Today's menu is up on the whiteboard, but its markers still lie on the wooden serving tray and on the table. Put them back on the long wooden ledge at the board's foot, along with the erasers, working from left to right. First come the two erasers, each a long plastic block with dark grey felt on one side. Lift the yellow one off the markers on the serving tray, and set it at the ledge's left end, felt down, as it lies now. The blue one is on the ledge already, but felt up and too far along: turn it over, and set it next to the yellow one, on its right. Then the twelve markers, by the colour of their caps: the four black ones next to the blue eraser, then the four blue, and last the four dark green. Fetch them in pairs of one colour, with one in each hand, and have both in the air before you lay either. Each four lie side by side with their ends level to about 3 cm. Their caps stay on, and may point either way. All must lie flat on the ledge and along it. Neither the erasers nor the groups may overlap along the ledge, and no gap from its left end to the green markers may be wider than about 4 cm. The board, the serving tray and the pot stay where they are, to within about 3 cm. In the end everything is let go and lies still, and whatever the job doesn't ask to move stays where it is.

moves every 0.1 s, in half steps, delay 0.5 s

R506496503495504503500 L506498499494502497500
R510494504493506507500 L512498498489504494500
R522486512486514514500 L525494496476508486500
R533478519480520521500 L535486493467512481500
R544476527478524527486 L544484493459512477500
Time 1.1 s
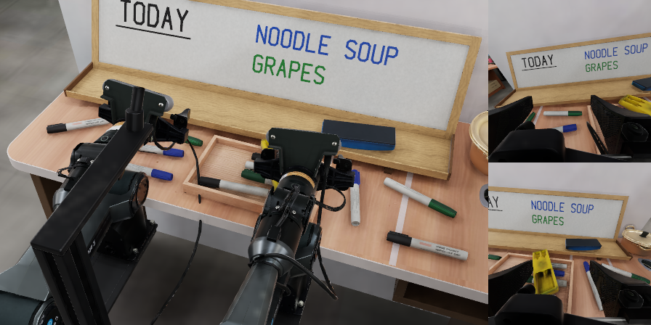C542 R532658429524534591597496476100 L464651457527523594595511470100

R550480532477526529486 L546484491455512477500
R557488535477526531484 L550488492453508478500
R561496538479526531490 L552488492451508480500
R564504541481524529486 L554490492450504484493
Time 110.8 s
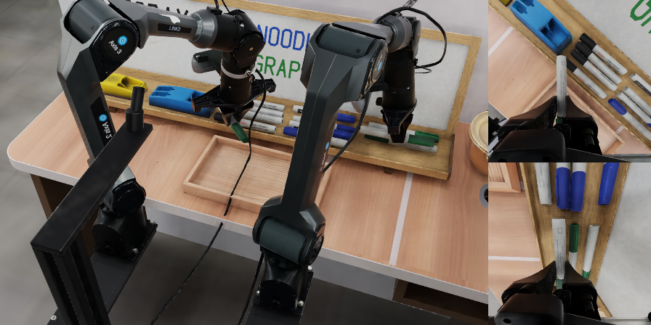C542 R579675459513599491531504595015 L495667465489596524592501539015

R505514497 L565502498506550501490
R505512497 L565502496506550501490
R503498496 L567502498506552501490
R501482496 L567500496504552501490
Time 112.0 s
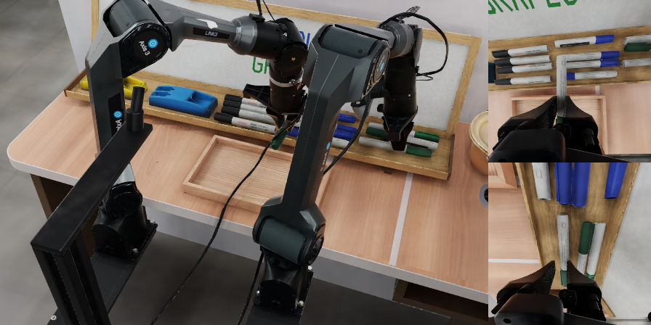C542 R580676456513599491535504594022 L524668461506596529592506460015

R521490420508522503515 L570500491504550499490
R521490420508522503511 L570500491504550499490
R522492423508522503515 L568500491504550499490
R524492423510520502511 L568500491502550500490
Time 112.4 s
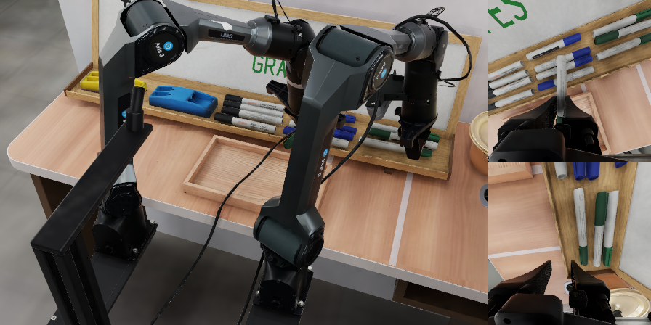C542 R584670443510599493548502588037 L534668459513596527577507436015

R524490425510520502509 L566500490502548500490
R524490425510520502505 L562502490502548502490
R520490434508522503500 L561502487502548502490
R517492442508522503500 L561504487502550502490
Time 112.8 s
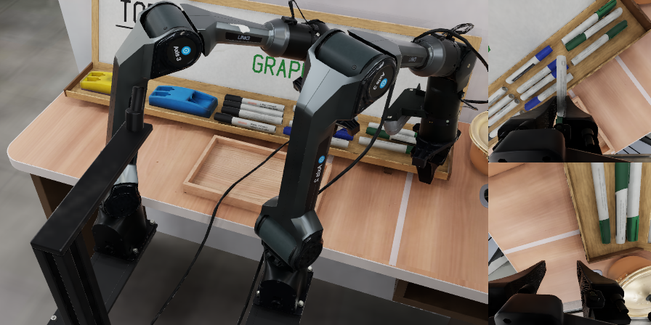C542 R588670429505600494561502580057 L545668458519595523556509417015

R511494455508522503500 L561504487502550502490
R510492465510522502500 L559506487502550502490
R505492483508514501500 L558508489502548502490
R501492494504506501500 L559510487502548502490
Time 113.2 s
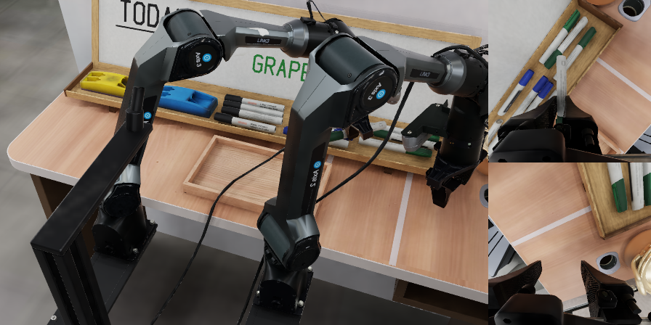C542 R592669415503600497571500571069 L556668456524595518531510405015

R500492502 L554518488502548500490
R499492504 L551524488502550500490
R499492504 L538534492502538500490
R497492504 L527540494500526502490
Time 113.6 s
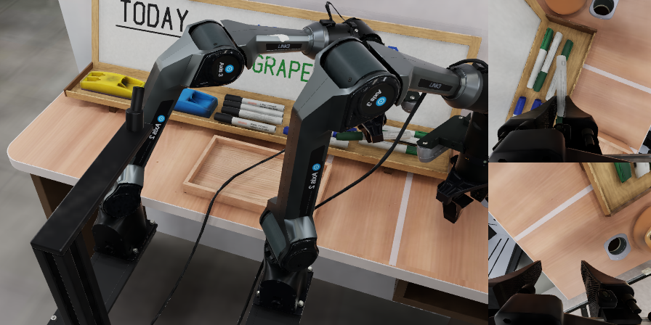C542 R595669407502600500579499561069 L567669455527596511503511401015

R497492504 L519540497500512502490
R500494502 L514536498
R500496502 L510522500
L510508502
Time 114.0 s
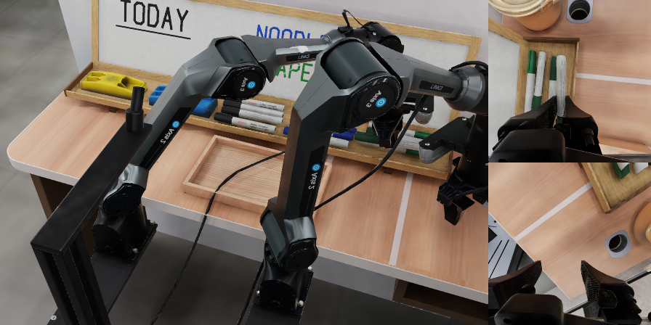C542 R596669406501600501580499559069 L575672453528596505478512403015

L510502502499500496514
L510502502499498496507
L508502501
L506502499
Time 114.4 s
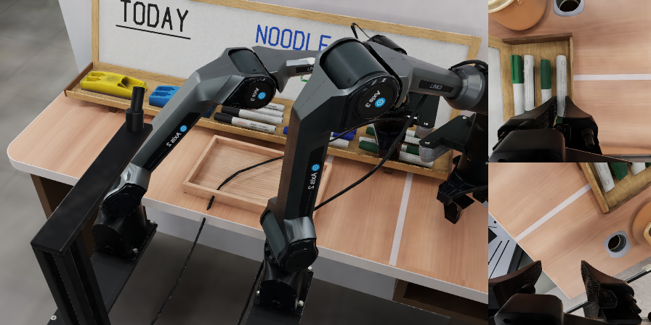C542 R595668407501600501581498559069 L578679452526597502467511406015

L500490500
L494480501
L480460499502500498500
L468440497
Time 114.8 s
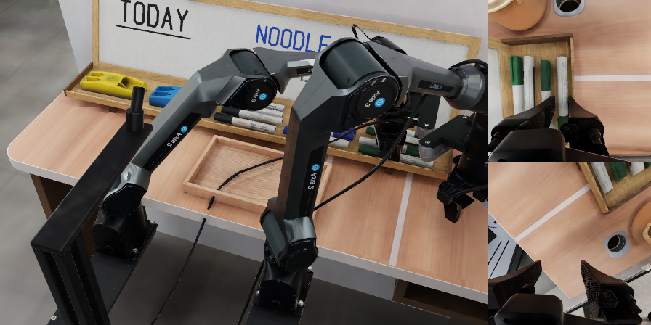C542 R595668407501600501581498559069 L579680452527596502467511406023

L446440494502500502500
L430452493501500508500
L416470491500500512510
L410480490502500514510
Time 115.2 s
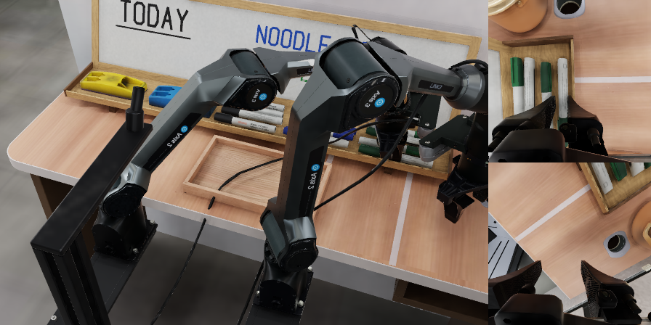C542 R595668407501600501580498559069 L579679452528596501467511406022

L408486492502500512515
L410488496504500511510
L412490496505500509514
L413490496505500509510
